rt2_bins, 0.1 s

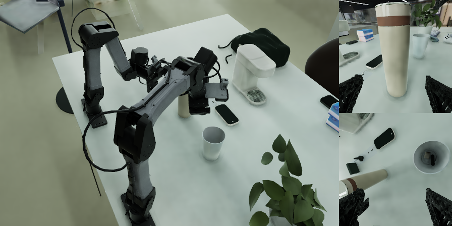R 327 -101 255, 41 25 -88, -39 -82 -42, 89. L 328 167 126, 48 -87 -7, -88 -48 -6, 93. Camera -125 -767 999, 31 63 -71, 90 -43 0

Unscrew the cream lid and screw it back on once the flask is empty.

0 128 128 128 128 128 128 11 128 128 128 128 128 128 0
